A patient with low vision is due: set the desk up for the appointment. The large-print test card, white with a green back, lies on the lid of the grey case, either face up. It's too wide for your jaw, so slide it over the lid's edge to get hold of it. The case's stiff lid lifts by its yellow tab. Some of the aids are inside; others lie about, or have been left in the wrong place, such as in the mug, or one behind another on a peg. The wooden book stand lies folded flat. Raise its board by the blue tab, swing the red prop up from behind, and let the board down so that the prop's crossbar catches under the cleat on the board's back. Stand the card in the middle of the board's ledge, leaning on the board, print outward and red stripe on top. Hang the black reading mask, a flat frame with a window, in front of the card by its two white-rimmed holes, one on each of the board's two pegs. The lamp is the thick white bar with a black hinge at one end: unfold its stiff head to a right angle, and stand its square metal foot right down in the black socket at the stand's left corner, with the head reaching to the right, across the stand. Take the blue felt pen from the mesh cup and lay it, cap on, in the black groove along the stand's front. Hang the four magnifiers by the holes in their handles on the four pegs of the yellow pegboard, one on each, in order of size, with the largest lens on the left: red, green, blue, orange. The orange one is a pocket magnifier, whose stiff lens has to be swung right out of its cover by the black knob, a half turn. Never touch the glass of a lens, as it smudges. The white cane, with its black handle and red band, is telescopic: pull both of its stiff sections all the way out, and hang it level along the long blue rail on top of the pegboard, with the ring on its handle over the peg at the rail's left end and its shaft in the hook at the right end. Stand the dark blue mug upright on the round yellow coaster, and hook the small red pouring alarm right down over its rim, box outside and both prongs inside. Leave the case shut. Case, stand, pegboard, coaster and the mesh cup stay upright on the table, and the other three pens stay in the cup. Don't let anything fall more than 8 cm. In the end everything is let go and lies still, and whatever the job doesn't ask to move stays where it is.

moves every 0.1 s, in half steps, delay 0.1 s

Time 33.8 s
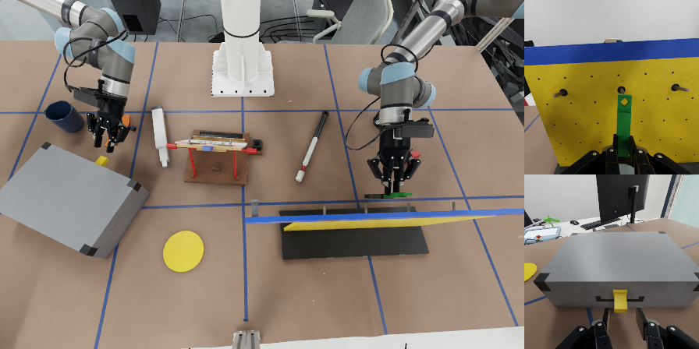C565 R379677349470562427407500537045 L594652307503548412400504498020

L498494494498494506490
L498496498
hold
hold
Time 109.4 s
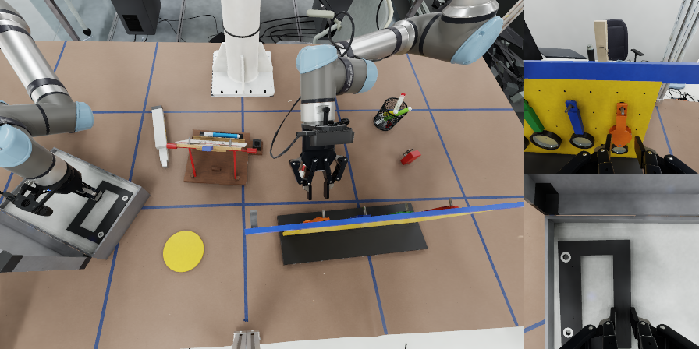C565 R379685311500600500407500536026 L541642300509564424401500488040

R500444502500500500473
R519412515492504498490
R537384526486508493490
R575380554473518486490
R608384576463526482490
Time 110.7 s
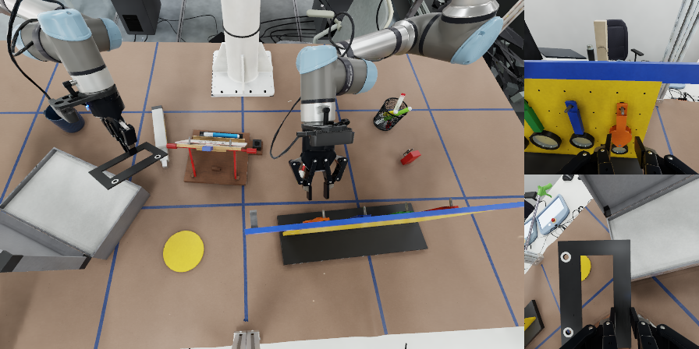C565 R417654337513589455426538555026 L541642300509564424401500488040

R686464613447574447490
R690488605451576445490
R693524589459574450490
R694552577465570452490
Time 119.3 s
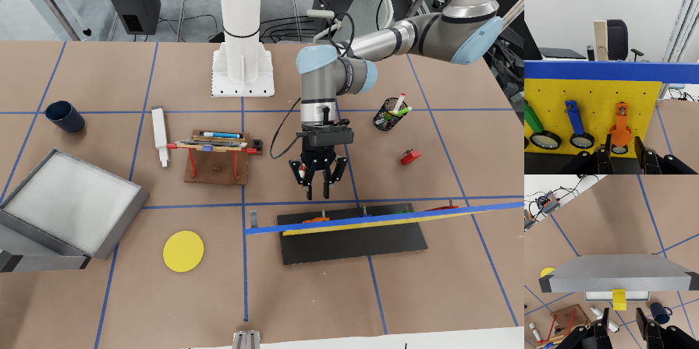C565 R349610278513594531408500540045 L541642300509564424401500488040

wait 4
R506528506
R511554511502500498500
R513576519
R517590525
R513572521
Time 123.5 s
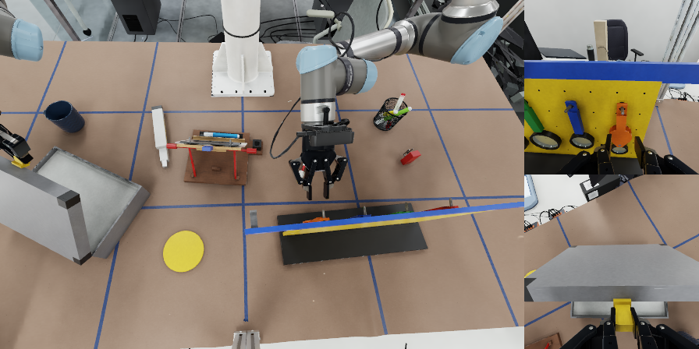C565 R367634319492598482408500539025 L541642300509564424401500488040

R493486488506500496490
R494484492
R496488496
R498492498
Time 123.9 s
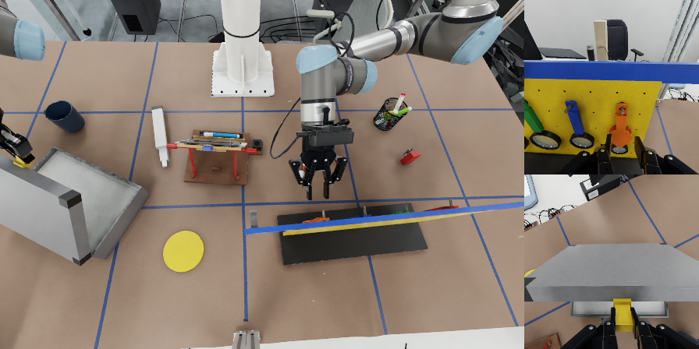C565 R366633317493598484408500539025 L541642300509564424401500488040

R500494498
R502496500
R502496500
R502496500
R502496500500500500515
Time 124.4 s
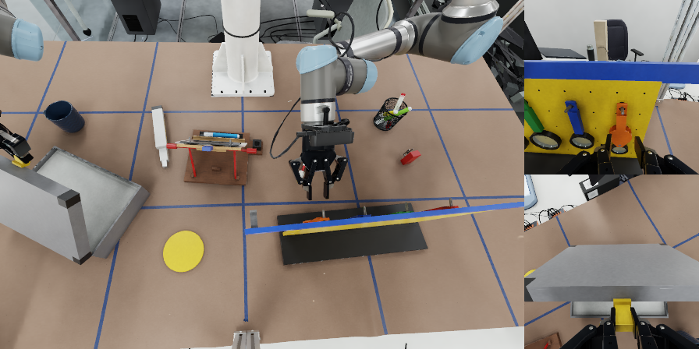C565 R366633317493599485408500539025 L541642300509564424401500488040

R502496500500500500515
R504468504500500500515
R506440508500500500515
R506418508500500498513
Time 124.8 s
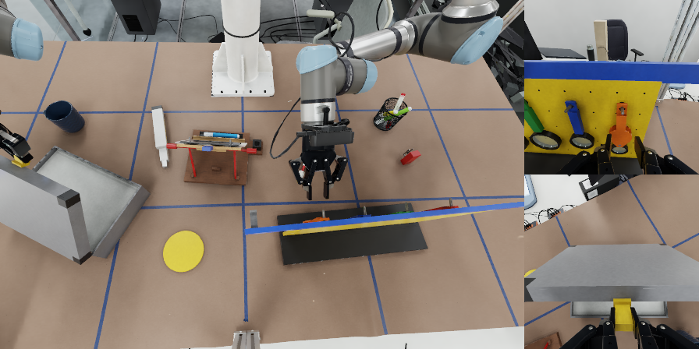C565 R366632317493599485408500539033 L541642300509564424401500488040

R505408510
R504428506
R502450504
R502472504
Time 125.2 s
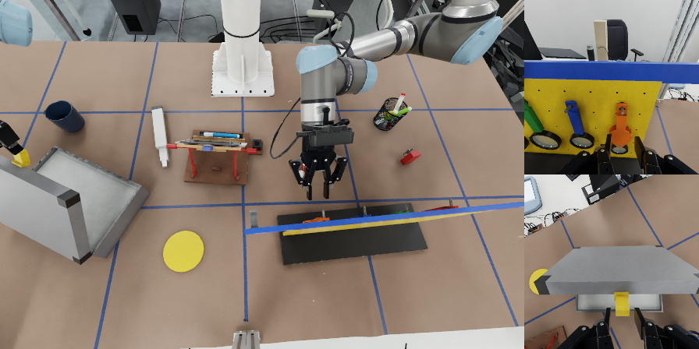C565 R367622318494599485408500539040 L541642300509564424401500488040

R502486502
R502492502
hold
hold
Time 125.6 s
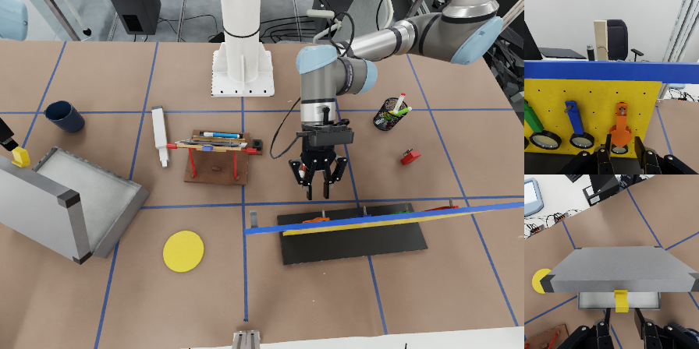C565 R367619319494599485408500539040 L541642300509564424401500488040

hold
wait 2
R496532496502500500505
R494560492504500500505
R493582490504500500505
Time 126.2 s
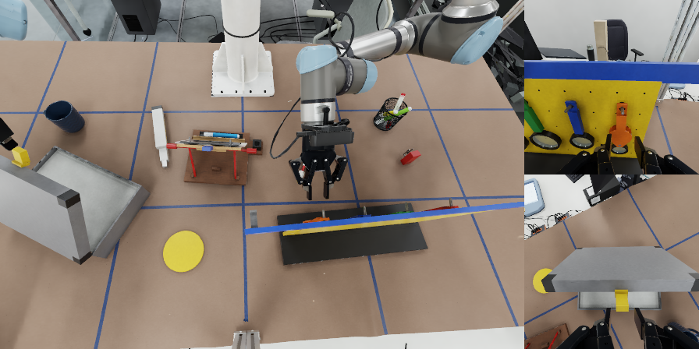C565 R367620318494599485408501539040 L541642300509564424401500488040

R493596488504500500505
R494576492
R496554494
R496532498
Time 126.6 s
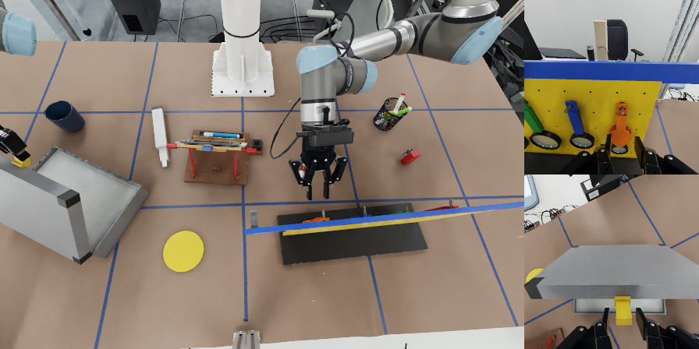C565 R366630317494599486408500539045 L541642300509564424401500488040

R498518500
R498510500
R498506500
R500504500
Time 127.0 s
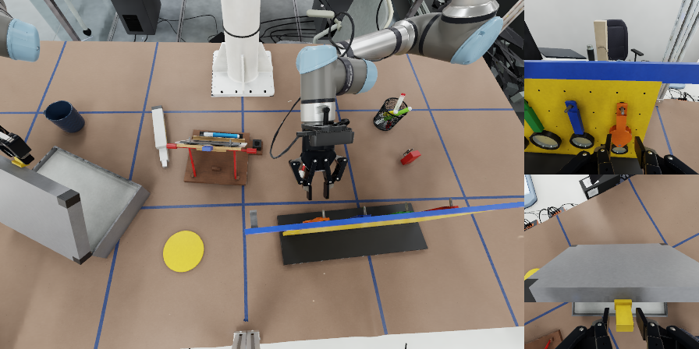C565 R366632317494599486408500539045 L541642300509564424401500488040

R500502500
R500502500
hold
hold
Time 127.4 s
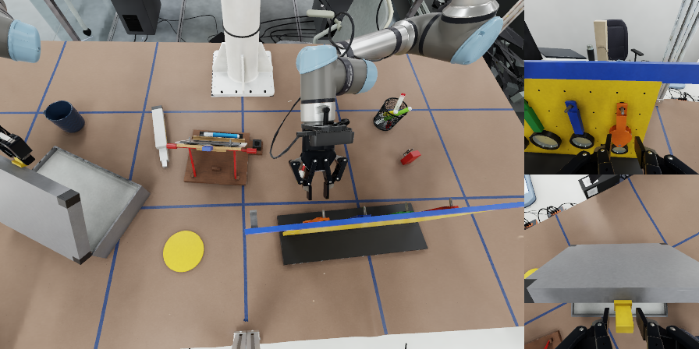C565 R366632317494599487408500539045 L541642300509564424401500488040

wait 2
R500498500500500500460
R500498500500500500460
R500498500500500500460
hold
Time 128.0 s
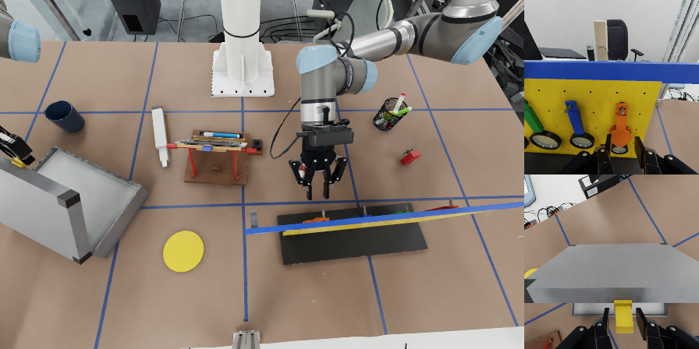C565 R366632317494599487408500539039 L541642300509564424401500488040

R504500508496500502467
R509502515492500502475
R516516533484500505475
R525532547478500507475
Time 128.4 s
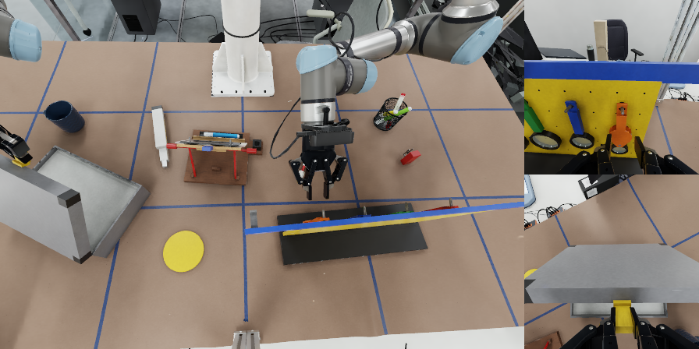C565 R366633317493599485408499540025 L541642300509564424401500488040

R531550562471500510490
R534566572465500512490
R536580574463500514490
R536588574461500514490
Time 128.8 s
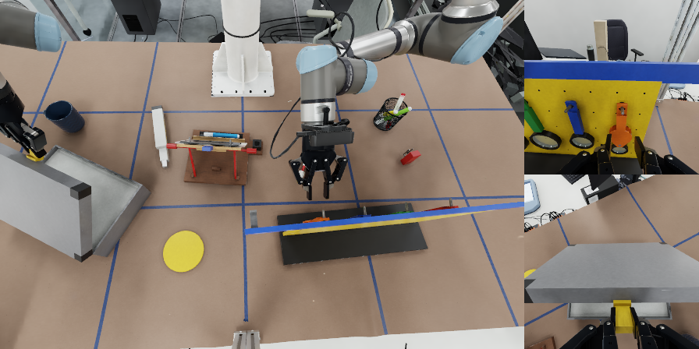C565 R369638324489596475408500540025 L541642300509564424401500488040

R534596570459498516490
R530602566459498516490
R527608560457498516490
R525612555457498516490
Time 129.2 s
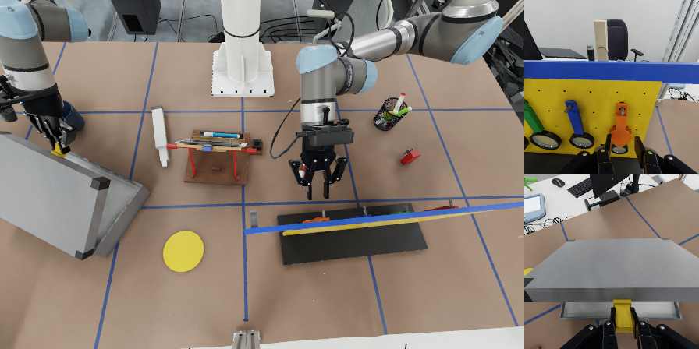C565 R373650332482590460408500539025 L541642300509564424401500488040

R521614549457500516490
R520618543459500516490
R514622535459500518490
R513626527459500518490
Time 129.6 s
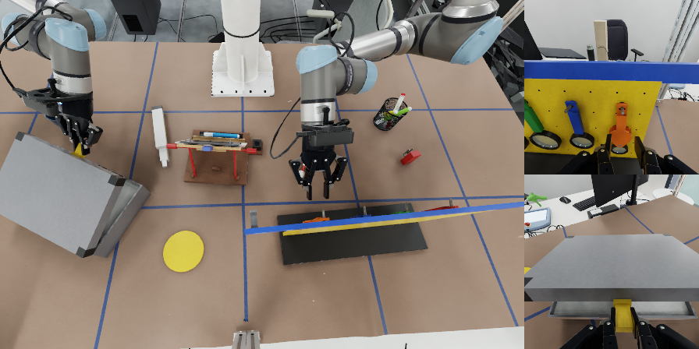C565 R375663338476580445408500539025 L541642300509564424401500488040

R507620518461500516490
R503614510463500516490
R502592506469500512490
R500572502475500511490
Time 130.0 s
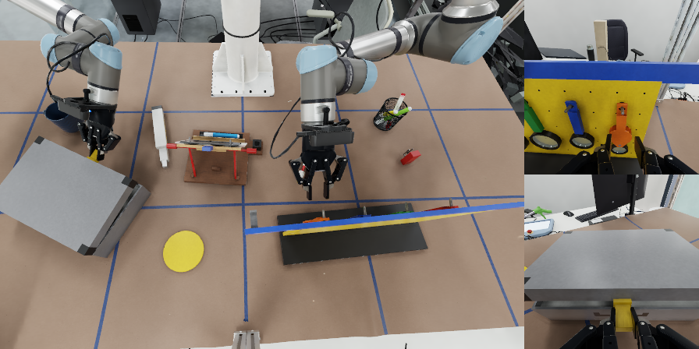C565 R376678341471568433408500540025 L541642300509564424401500488040

R498546500484500507490
R498528500492500504490
R498516500
R498508500
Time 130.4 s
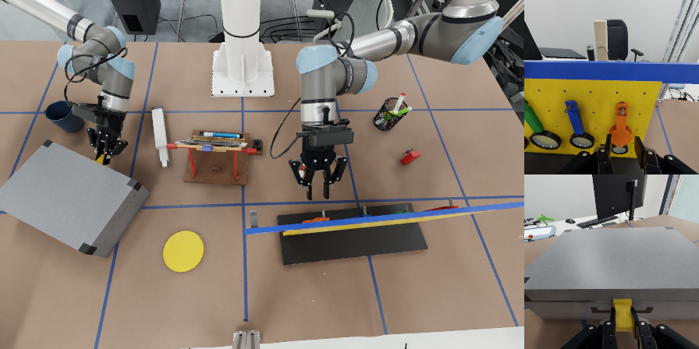C565 R376684341469562428408500540025 L541642300509564424401500488040

R500504500
hold
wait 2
R500504502500500500515 L521506513506498502514
R500504502500500500515 L545514527510498503514
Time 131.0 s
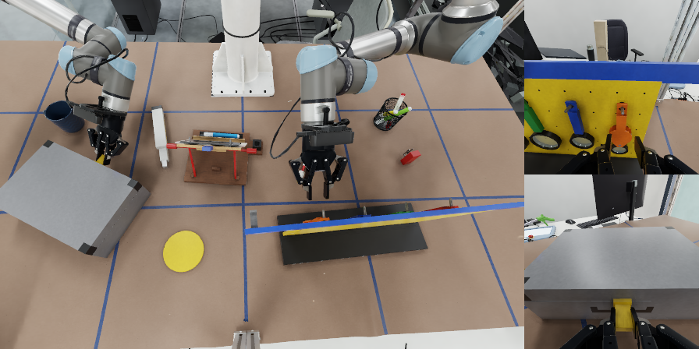C565 R376685341469561427408500540025 L541642300509564424401500488040

R507486522500500500515 L585526549520496505514
R516468545500500500515 L618536567528494506514
R487454583522492495513 L646544580534492508500
R456446614541484490500 L663550591538492508500
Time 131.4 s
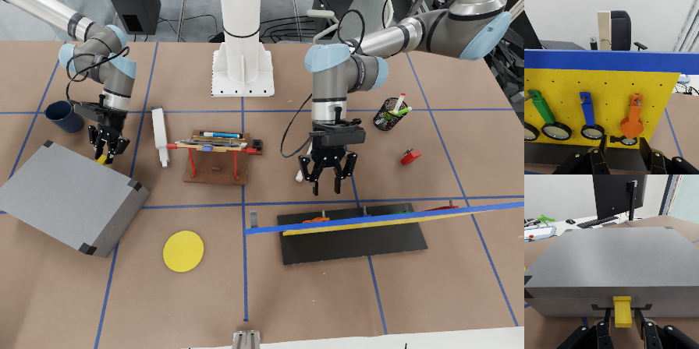C565 R377683344469562428408500539040 L551646306509571430401500486054

R412450637565476486500 L673552598540492508500
R383456652583470481500 L677552602542492508500
R363458659593466477500 L678552604541492510500
R353456662598464475500 L678552604541492510500
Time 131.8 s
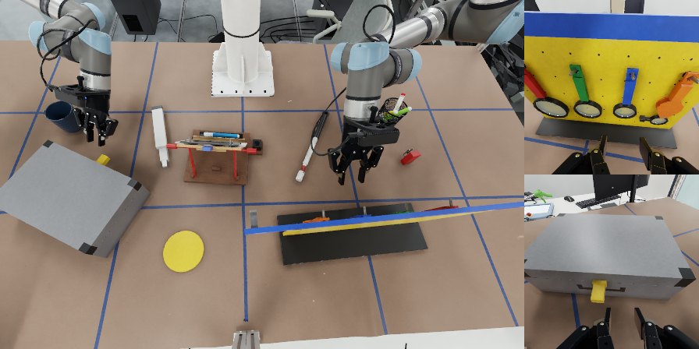C565 R368678358477578442405496532040 L570652316509580441401499483054

R355456660598464473500 L678552604541492510500
R359456656596464473500 L678552604541492510500
R380462636581470476500 L678552604541492510500
R399468615567474480500 L678552604541490510500
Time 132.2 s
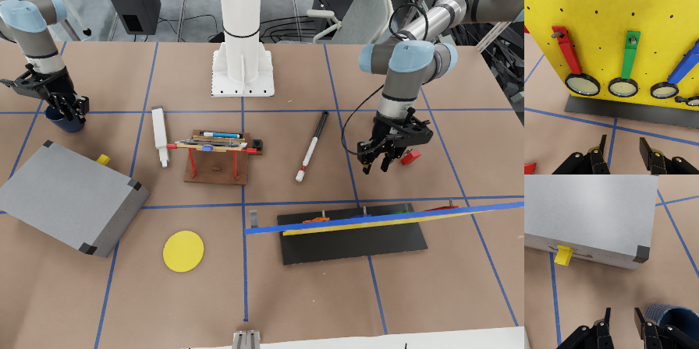C565 R348673378493598481401496514040 L594659330507591459402498479054

R432478578545484484500 L678552604541490510500
R457486550529490490500 L680554604542490508500
R476492527514494495500 L680556604542492508500
R487496513508498498500 L680556604542492508500
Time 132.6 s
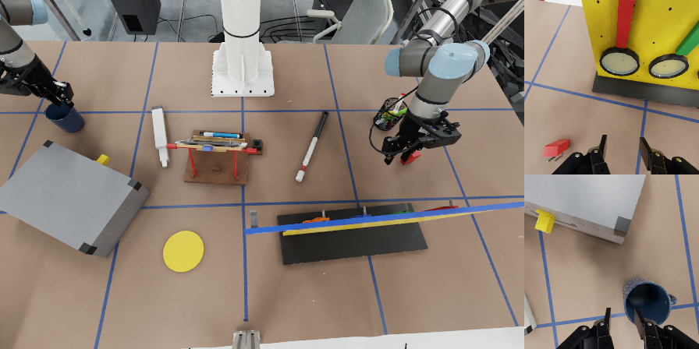C565 R341671387500600499400500507040 L615666342505597475403499475054

R492498508 L673552600540492508500
R494500504 L667550597539492510500
R496500502 L642542582534492508500
L616534569528494508500
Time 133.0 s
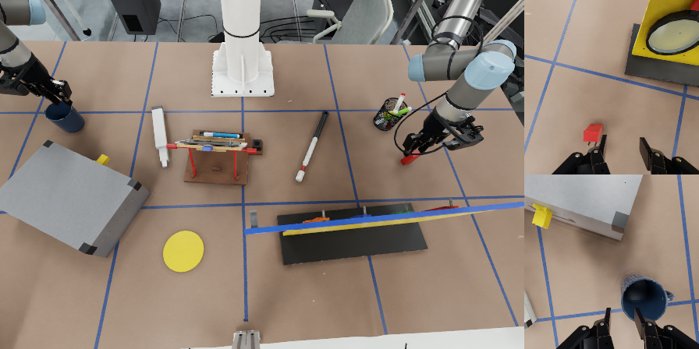C565 R340671388500600501400500507040 L634671353503599490404500472054

L580524546518496505500
L550514529512498503500
L527508516506498502500
L514504507
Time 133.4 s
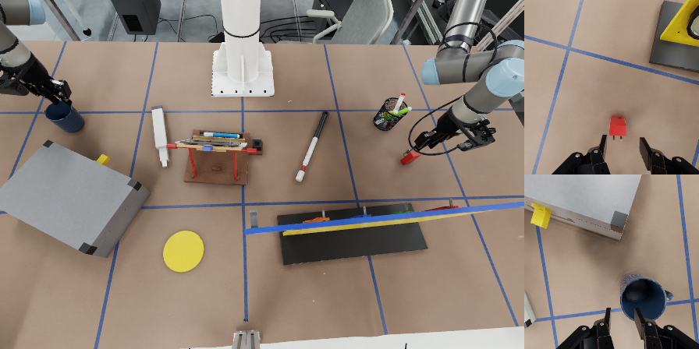C565 R339671388500600501400500507040 L645675359501600499405500470054

L508502504
L504500502
hold
hold
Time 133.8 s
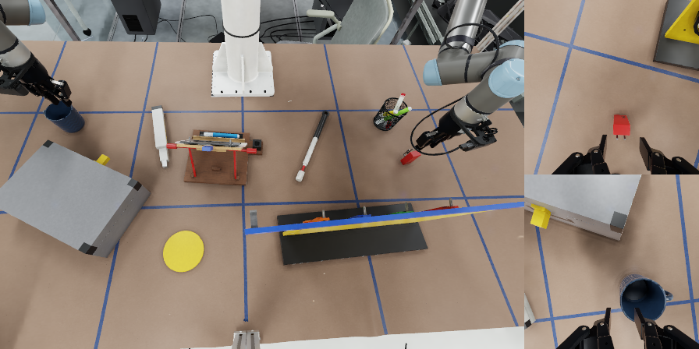C565 R339671388500600501400500507040 L646675360500600500405500470054

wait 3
R500520498500500500494
R500540496500502500494
R500566494498502500494
R500584492
